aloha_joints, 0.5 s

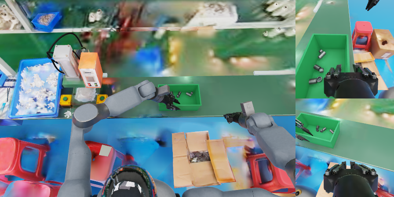R joints -69 -32 5 103 103 -20 -14, 455 -474 160, 48 14 -87, 27 -96 -1, 13. L joints -24 -85 76 -57 -64 22 38, 553 -235 73, 0 -67 -74, -100 0 0, 39. Camera 23 -49 1257, 44 1 -90, -1 -100 -1
[-0.413, -1.492, 1.324, -0.989, -1.122, 0.376, 0.660, 0.38, -1.197, -0.550, 0.087, 1.804, 1.805, -0.343, -0.247, 0.13]

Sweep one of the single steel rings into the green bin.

[-0.469, -1.423, 1.317, -1.065, -1.127, 0.405, 0.689, 0.39, -1.197, -0.550, 0.087, 1.804, 1.805, -0.343, -0.247, 0.13]
